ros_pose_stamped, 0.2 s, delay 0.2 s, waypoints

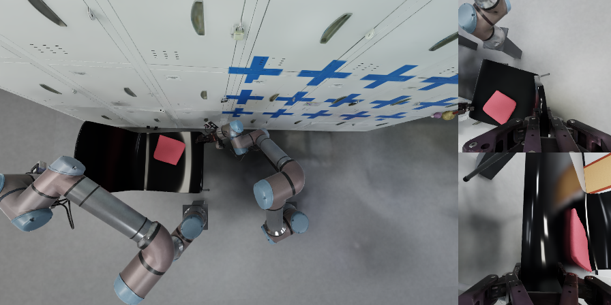R 489 267 30, -19 73 -66, 1 67 74, 58. L 259 748 421, 0 -19 -98, -21 96 -18, 14. Camera 301 202 1327, 9 -9 -99, -1 -100 9
right_pose: {position: {x: 0.4885, y: 0.2675, z: 0.0299}, orientation: {x: 0.033, y: -0.909, z: -0.405, w: 0.089}}
right_gripper: {position: 0.0579}
left_pose: {position: {x: 0.2590, y: 0.7479, z: 0.4211}, orientation: {x: 0.103, y: -0.990, z: 0.094, w: 0.011}}
left_gripper: {position: 0.0135}

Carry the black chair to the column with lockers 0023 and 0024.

right_pose: {position: {x: 0.4892, y: 0.3073, z: 0.0318}, orientation: {x: 0.036, y: -0.907, z: -0.411, w: 0.087}}
right_gripper: {position: 0.0479}
left_pose: {position: {x: 0.2604, y: 0.7838, z: 0.4219}, orientation: {x: 0.102, y: -0.990, z: 0.095, w: 0.010}}
left_gripper: {position: 0.0001}
